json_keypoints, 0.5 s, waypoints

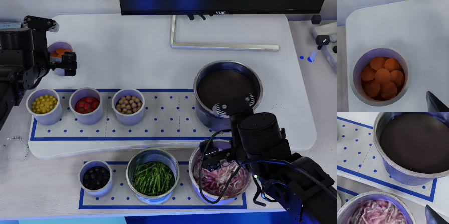R 354 -137 142, 69 24 -68, 33 -95 0, 87. L 604 267 93, 75 -13 -64, -16 -99 1, 87. Camera -2 -2 857, 50 -2 -86, -2 -100 1
{"right": {"points": [270.5, -166.6, 223.0, 336.2, -86.7, 141.9, 371.3, -188.1, 141.5]}, "left": {"points": [513.0, 282.0, 170.6, 594.8, 213.6, 93.6, 612.3, 319.5, 92.9]}}

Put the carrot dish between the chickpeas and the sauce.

{"right": {"points": [268.8, -174.1, 221.6, 335.8, -95.1, 140.5, 369.3, -197.5, 140.1]}, "left": {"points": [522.5, 284.5, 170.6, 602.9, 215.9, 92.3, 620.5, 322.2, 91.4]}}
